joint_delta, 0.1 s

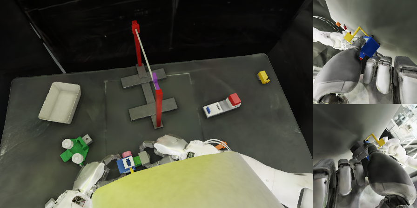R joints 29 -40 20 98 -109 -10 -2, 308 46 28, -15 71 -69, -98 -21 -1, 41, tips -53 -71 200, -49 -122 200, -27 -77 97, -7 -79 92, 11 -86 82. L joints 56 -68 -26 110 -83 -49 -4, 289 144 31, 15 -69 -71, 98 21 0, 41, tips -51 68 197, -52 123 197, -27 78 98, -5 80 94, 13 86 84. Camera 171 32 800, 41 -7 -91, -17 -99 0

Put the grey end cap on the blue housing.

R501505499498498500499459r500500500 L500500500500500500500459t500500500i500500500r500500500
